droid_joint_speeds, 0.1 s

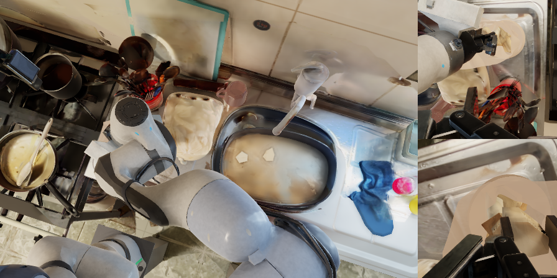R joints 27 19 31 -117 4 141 67, 316 299 315, -11 23 -97, 26 95 20, 33. L joints 0 -18 28 -95 -2 68 26, 332 435 694, -10 -23 -97, 0 97 -23, 88. Camera 186 -1 1368, 22 7 -97, 30 -95 0

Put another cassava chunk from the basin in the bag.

[0.08, 0.12, -0.05, 0.00, -0.05, 0.11, 0.04, 1.00, 0.00, 0.00, 0.00, 0.00, 0.00, 0.00, 0.00, 0.00]
